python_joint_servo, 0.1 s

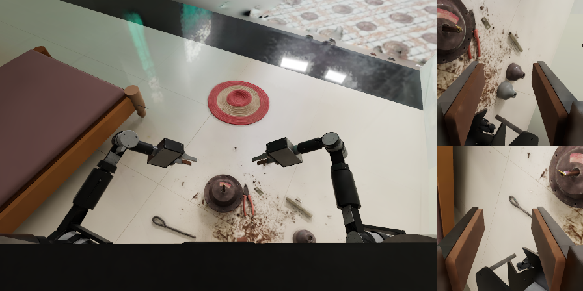R joints 118 -91 -81 -60 44 90 -3, 560 -168 452, 7 76 -64, -5 -64 -76, 31. L joints -99 -98 112 -88 -40 75 -26, 560 116 451, 8 -76 -65, 6 -64 76, 30. Torso joints 375. Base. Camera 136 1 1238, 54 0 -84, 0 -100 0
right.servo_j([2.057, -1.595, -1.414, -1.055, 0.776, 1.576, -0.060])
right.gripper.move(0.031)
left.servo_j([-1.728, -1.702, 1.958, -1.539, -0.706, 1.317, -0.448])
left.gripper.move(0.030)
torso.move(0.375)
base.move(0.000, 0.000, 0.000)

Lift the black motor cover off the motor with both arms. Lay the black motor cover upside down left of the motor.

right.servo_j([2.057, -1.595, -1.415, -1.055, 0.776, 1.576, -0.061])
right.gripper.move(0.030)
left.servo_j([-1.728, -1.702, 1.958, -1.538, -0.706, 1.316, -0.448])
torso.move(0.361)
